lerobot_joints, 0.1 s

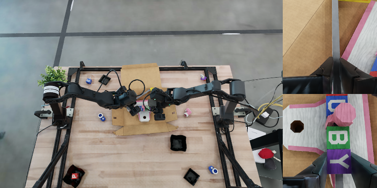R joints -10 105 58 -14 1 -17, 78 -54 50, 10 48 -87, 99 6 15, 26. L joints 8 107 55 -2 -22 -15, 127 49 58, 45 -49 -74, -82 -55 -13, 9. Camera -305 10 1041, 43 0 -90, -1 -100 0
{"right_j1.pos": -10.5, "right_j2.pos": 105.1, "right_j3.pos": 58.1, "right_j4.pos": -14.4, "right_j5.pos": 0.9, "right_j6.pos": -16.6, "right_grip.pos": 32, "left_j1.pos": 8.3, "left_j2.pos": 106.7, "left_j3.pos": 54.6, "left_j4.pos": -2.2, "left_j5.pos": -21.9, "left_j6.pos": -15.1, "left_grip.pos": 11}

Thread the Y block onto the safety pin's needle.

{"right_j1.pos": -10.5, "right_j2.pos": 105.1, "right_j3.pos": 58.1, "right_j4.pos": -14.5, "right_j5.pos": 0.9, "right_j6.pos": -16.6, "right_grip.pos": 18, "left_j1.pos": 8.3, "left_j2.pos": 106.7, "left_j3.pos": 54.6, "left_j4.pos": -2.2, "left_j5.pos": -21.9, "left_j6.pos": -15.1, "left_grip.pos": 0}
